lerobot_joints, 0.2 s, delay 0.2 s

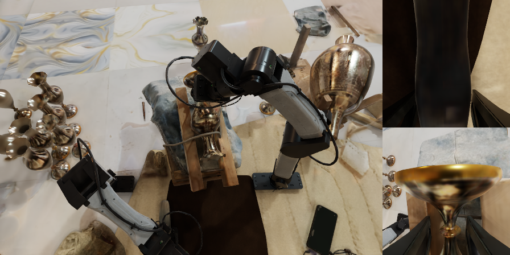R joints 68 104 141 -93 16 58, 183 -20 390, 46 41 -79, 18 -91 -37, 39. L joints -130 106 66 -51 0 46, -204 109 26, 1 1 -100, -6 100 1, 56. Camera -197 7 886, 47 0 -88, -2 -100 -1
{"right_j1.pos": 67.8, "right_j2.pos": 103.5, "right_j3.pos": 141.1, "right_j4.pos": -92.7, "right_j5.pos": 15.6, "right_j6.pos": 58.2, "right_grip.pos": 39, "left_j1.pos": -130.2, "left_j2.pos": 105.6, "left_j3.pos": 66.0, "left_j4.pos": -51.2, "left_j5.pos": -0.2, "left_j6.pos": 46.2, "left_grip.pos": 57}

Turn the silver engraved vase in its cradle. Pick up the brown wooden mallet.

{"right_j1.pos": 67.8, "right_j2.pos": 103.3, "right_j3.pos": 141.6, "right_j4.pos": -93.1, "right_j5.pos": 15.3, "right_j6.pos": 58.1, "right_grip.pos": 0, "left_j1.pos": -130.2, "left_j2.pos": 105.6, "left_j3.pos": 66.0, "left_j4.pos": -51.2, "left_j5.pos": -0.2, "left_j6.pos": 46.2, "left_grip.pos": 0}
